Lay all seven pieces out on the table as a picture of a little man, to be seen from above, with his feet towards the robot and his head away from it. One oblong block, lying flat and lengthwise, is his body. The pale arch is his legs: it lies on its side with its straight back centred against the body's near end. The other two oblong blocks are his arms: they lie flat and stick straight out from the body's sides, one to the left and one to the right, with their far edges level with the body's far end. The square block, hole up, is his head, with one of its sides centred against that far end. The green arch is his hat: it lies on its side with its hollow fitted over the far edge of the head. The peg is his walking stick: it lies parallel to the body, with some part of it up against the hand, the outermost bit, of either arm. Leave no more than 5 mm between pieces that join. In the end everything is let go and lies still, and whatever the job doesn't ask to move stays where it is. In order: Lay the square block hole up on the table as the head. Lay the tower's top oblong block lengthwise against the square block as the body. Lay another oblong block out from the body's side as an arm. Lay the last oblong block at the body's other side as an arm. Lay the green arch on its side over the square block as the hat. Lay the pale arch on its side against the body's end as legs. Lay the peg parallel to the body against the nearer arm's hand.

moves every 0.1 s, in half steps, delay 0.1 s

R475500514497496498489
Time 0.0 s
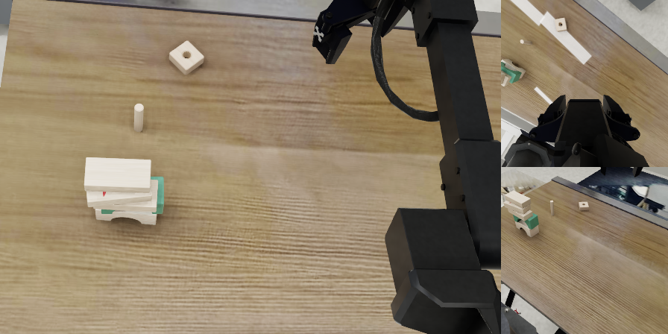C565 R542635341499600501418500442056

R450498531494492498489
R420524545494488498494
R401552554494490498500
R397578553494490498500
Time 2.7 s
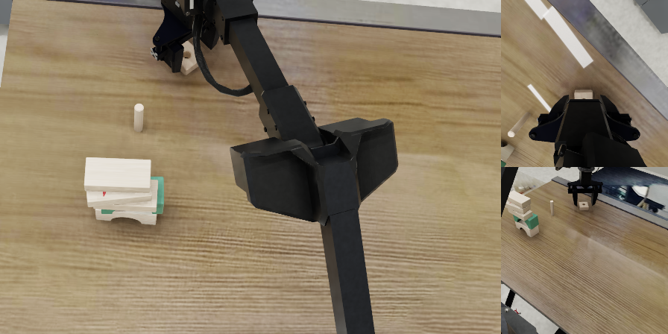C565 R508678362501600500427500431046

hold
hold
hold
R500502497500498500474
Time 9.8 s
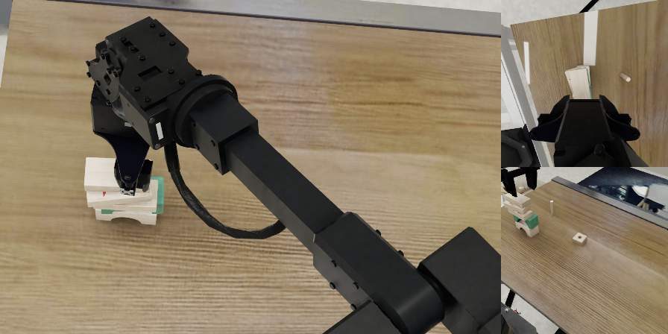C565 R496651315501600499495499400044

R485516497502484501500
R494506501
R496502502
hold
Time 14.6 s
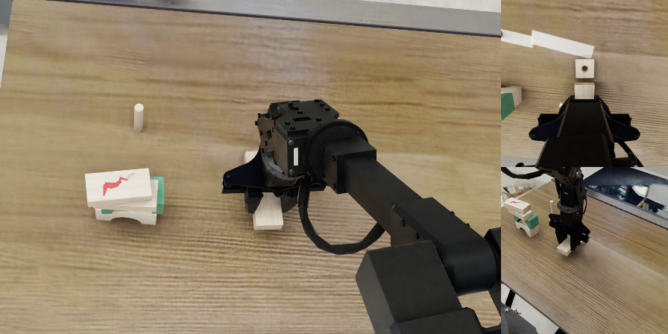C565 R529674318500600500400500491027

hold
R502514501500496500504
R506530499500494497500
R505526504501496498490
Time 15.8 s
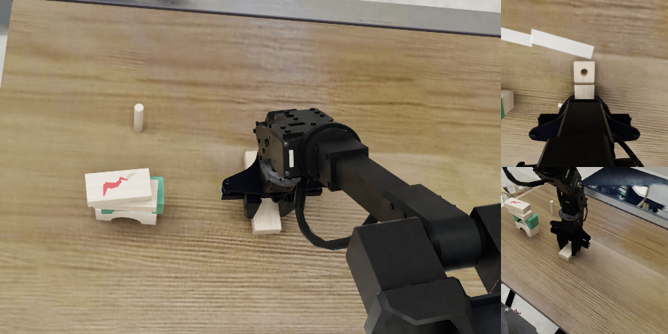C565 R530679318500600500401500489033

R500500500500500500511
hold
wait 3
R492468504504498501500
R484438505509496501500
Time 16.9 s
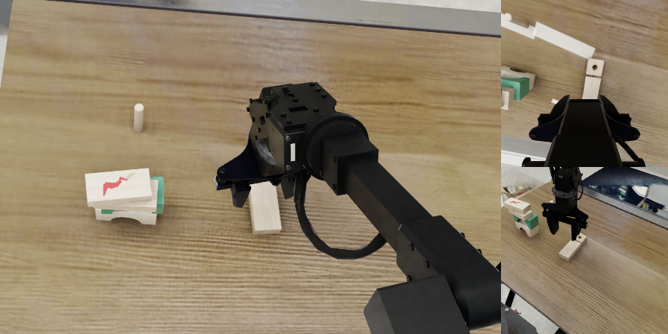C565 R524663317500600501408500461044

R403450484498400496500
R395466481497400498500
R400478481497402498500
R407484482497406498500
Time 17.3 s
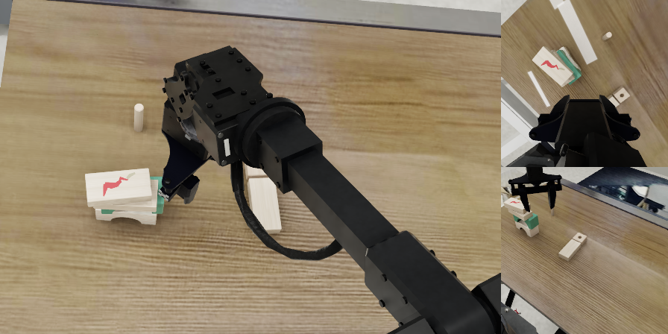C565 R506654315500600501456501410044

R424498482497416498500
R439506485497424498500
R457514491498446499500
R470518498502464501500
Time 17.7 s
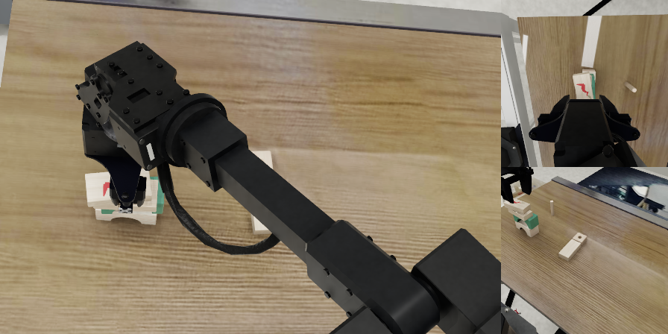C565 R494655313501600500507500400044

R484512498502480501500
R491504499502494501500
R494500498
R496500499
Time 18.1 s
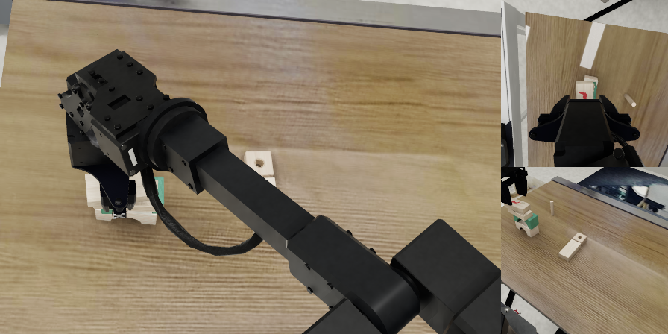C565 R493656313500600500515500401044

hold
R497500498
R498500499
hold
hold
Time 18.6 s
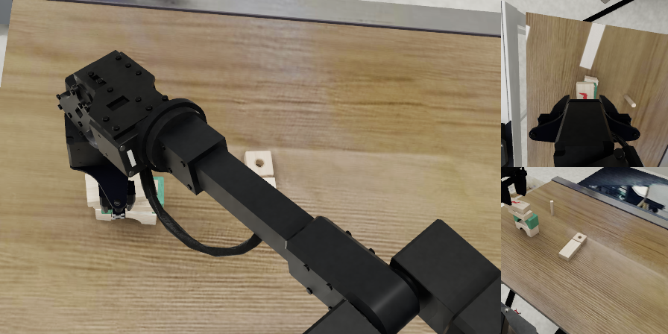C565 R492656313500600500516500401044

R500518497498500499500
R502536497498502496500
R502532497
R500524497
R502512497
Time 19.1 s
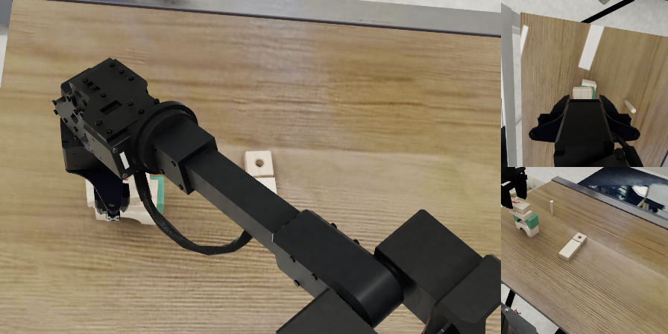C565 R491660314499600501516501401044

R505506496
R504504498
R504502498
R504502498
R503502500
hold
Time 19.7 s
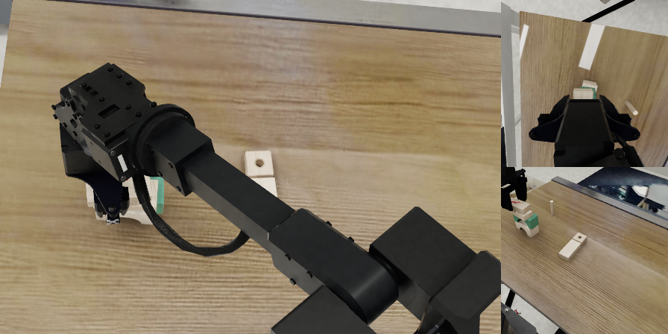C565 R491661314500600501516501401044

hold
hold
R501500498500500500476
R500502500502500501476
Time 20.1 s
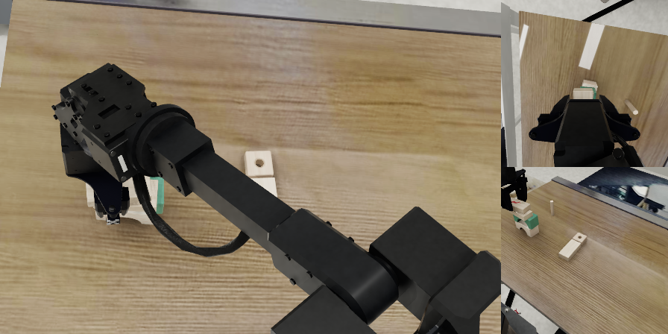C565 R491661314500600501516501401034

R500502500500500500487
R500498500502498501493
R500500500502500501493
R500500500500500500493
R512468511503502502490
R522438524508506506490
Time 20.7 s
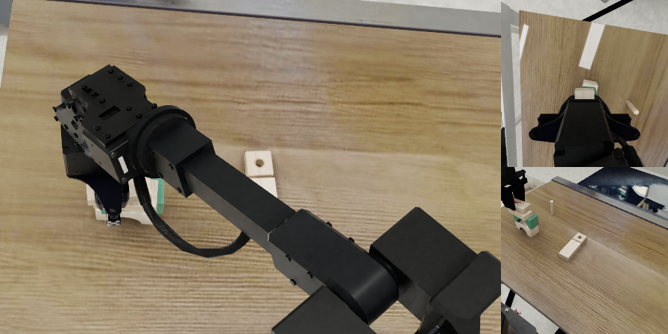C565 R491661314500600501516501401027

R562450523504510505504
R604470517499510502500
R634494524497514500490
R646514527498514499490
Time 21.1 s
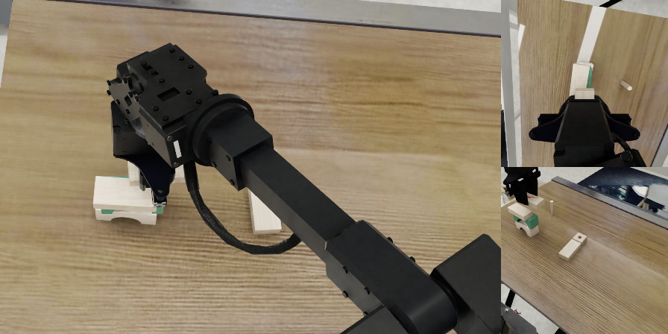C565 R507656317500600502515502401027

R646538525496514499504
R639554520493512500500
R613562515493510500490
R588568512496508499490
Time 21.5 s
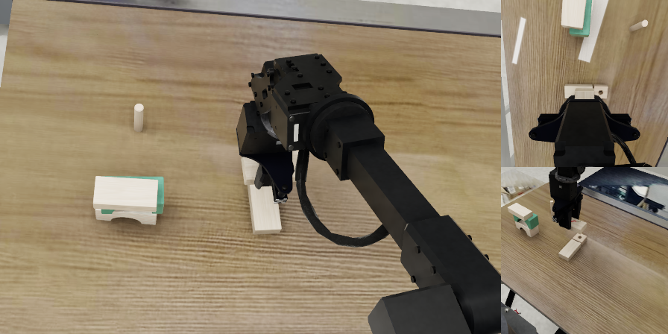C565 R532664322501600501512501401027

R552558506499506502504
R528546503502504501500
R512524501502502501490
R507508498
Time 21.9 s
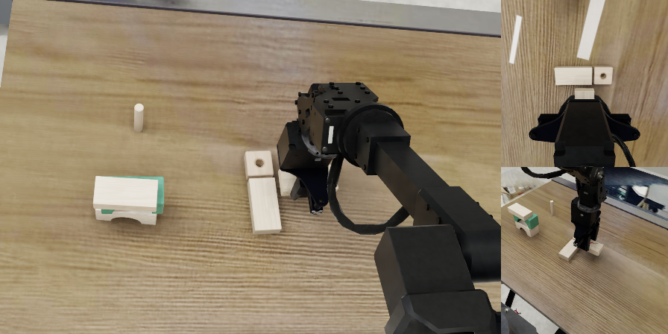C565 R539674323501600502511502401027

R503500500499502502504
hold
R502500501499500502490
hold
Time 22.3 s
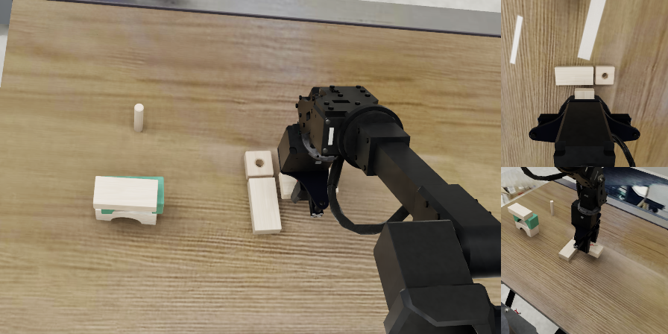C565 R539674323500600502511502401027

R503500500497502500504
hold
R500500500500500500490
hold
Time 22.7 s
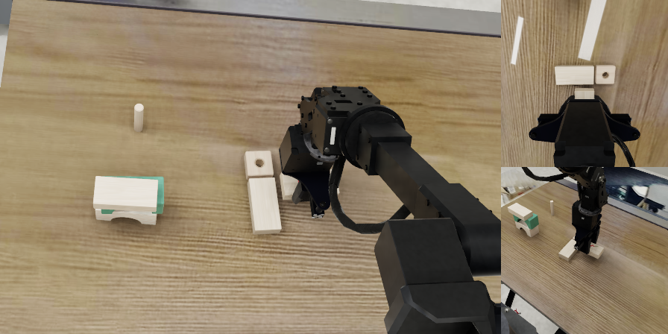C565 R539674323500600501510501401027

R501500498500500500504
R500512500
R502526501498498499490
R493526500
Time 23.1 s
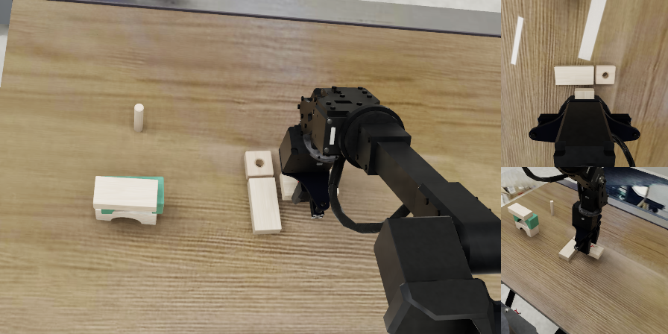C565 R539676323500600501510501401027

R486518499500498500504
R487508501
R494502501503498500490
R496500499
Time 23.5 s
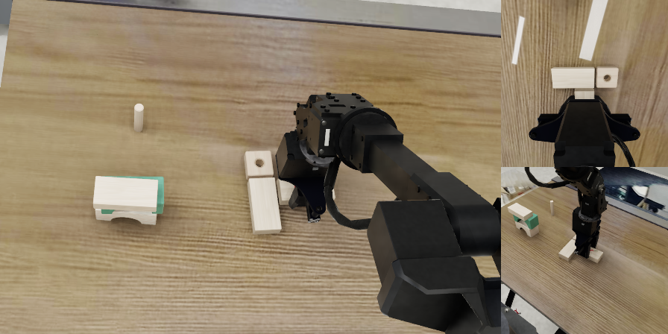C565 R539678323500600501511501401027

R496500499501498498504
R494502498
R496500499502500501490
hold
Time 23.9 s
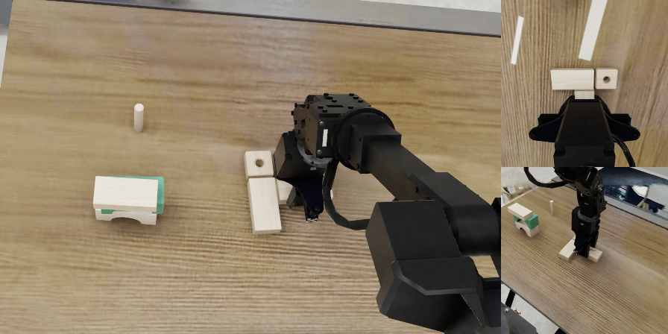C565 R538679323500600501511501401027

R498502499500498500504
hold
R499500502500500500490
hold
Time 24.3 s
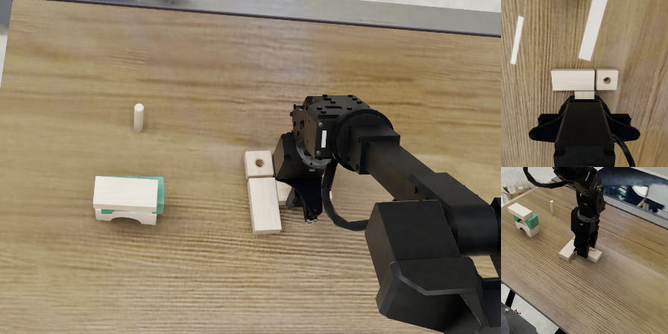C565 R538679323500600501511501401027

R500500500500500500504
R500500500500500500519
R500500500500500500518
R502500501500500500511
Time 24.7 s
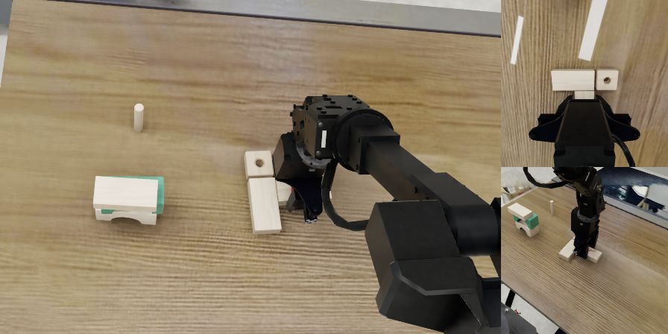C565 R538679323500600501511501401043

hold
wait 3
R497464508506500499500
R495430514512498501500
R470412503509498501500
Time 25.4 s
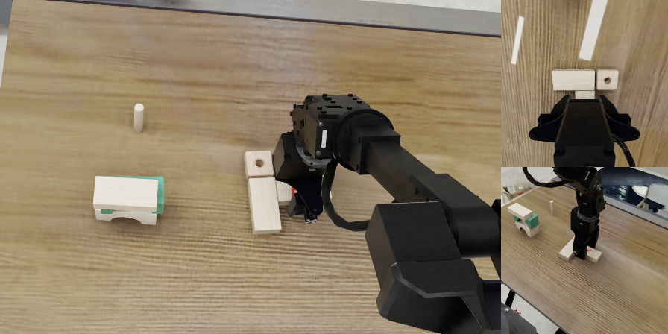C565 R538675323500600502511502401044

R450410491504496501500
R409420483502496501500
R383430474500500500500
R368458468497498498500
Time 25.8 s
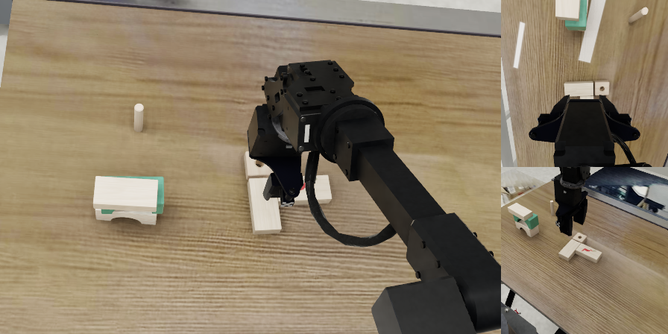C565 R523660320500600500506500400044

R366480464495498496500
R380498467495500496500
R395506471497500498500
R430516484500502500500
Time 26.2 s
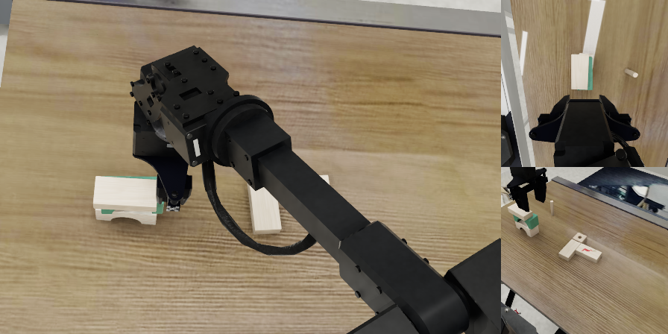C565 R500657315500600500501500400044

R455522494504502501500
R480516497
R494504501
hold
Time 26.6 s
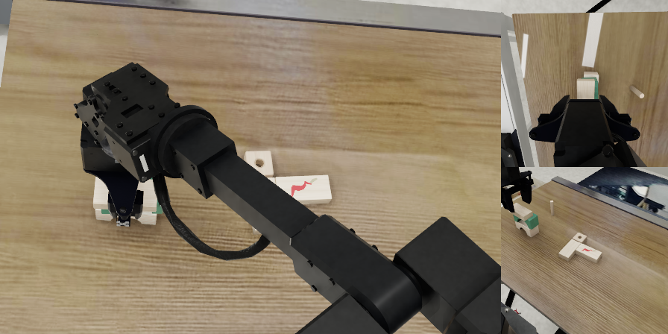C565 R495660313501600500500500400044

hold
R498498503
R498498503
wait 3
R500516497497500500500
R503534492
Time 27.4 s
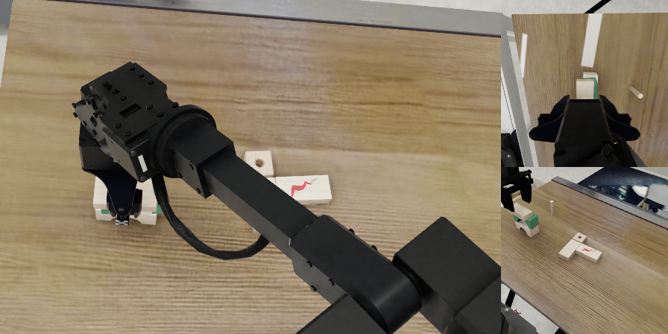C565 R495660314500600501500501400044

R505532494
R501522496
R502514497
R504508495
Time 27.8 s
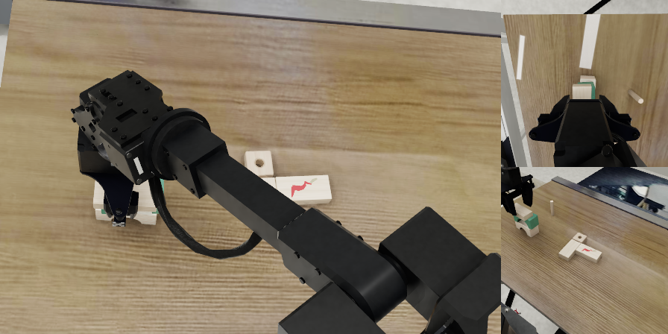C565 R494664314500600502500502400044

R504504495
R504504495
R504504495
R502504497
hold
